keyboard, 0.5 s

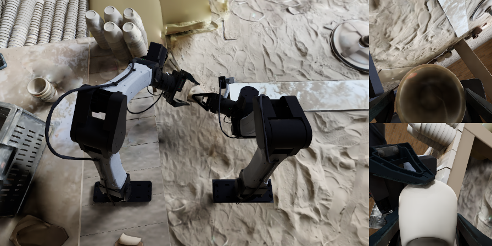R 52 728 332, -90 14 41, 30 88 36, 58. L 26 724 345, 79 61 -6, 42 -47 77, 79. Camera 1294, 0 95 30, 100 0 0

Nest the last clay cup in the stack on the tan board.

R> x3 L> f1 x10
